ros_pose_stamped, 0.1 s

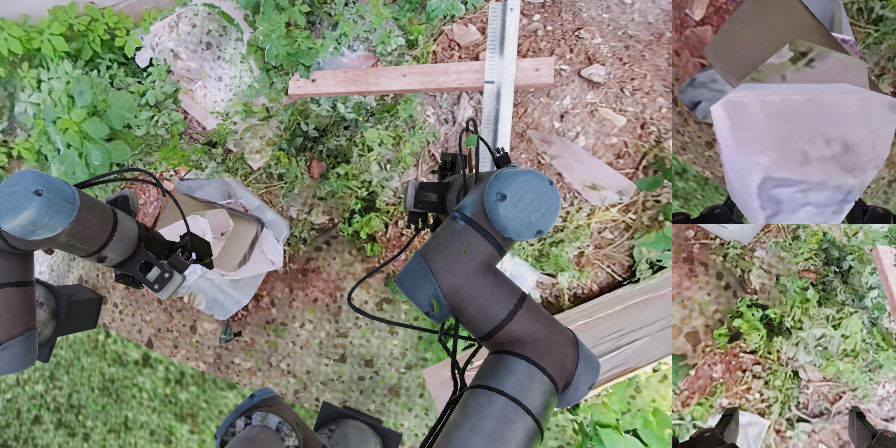R 511 -374 188, 6 27 -96, 97 20 11, 87. L 249 -20 255, -24 -23 -94, 67 -74 1, 78. Camera 405 -364 955, 1 18 -98, 33 -93 -17
right_pose: {position: {x: 0.5110, y: -0.3741, z: 0.1876}, orientation: {x: -0.618, y: -0.773, z: -0.125, w: 0.064}}
right_gripper: {position: 0.0871}
left_pose: {position: {x: 0.2485, y: -0.0205, z: 0.2555}, orientation: {x: 0.919, y: 0.356, z: -0.156, w: 0.067}}
left_gripper: {position: 0.0780}

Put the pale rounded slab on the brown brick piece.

right_pose: {position: {x: 0.5509, y: -0.4746, z: 0.1636}, orientation: {x: -0.692, y: -0.707, z: -0.144, w: 0.023}}
right_gripper: {position: 0.0872}
left_pose: {position: {x: 0.2837, y: -0.0144, z: 0.2280}, orientation: {x: 0.926, y: 0.335, z: -0.162, w: 0.063}}
left_gripper: {position: 0.0383}
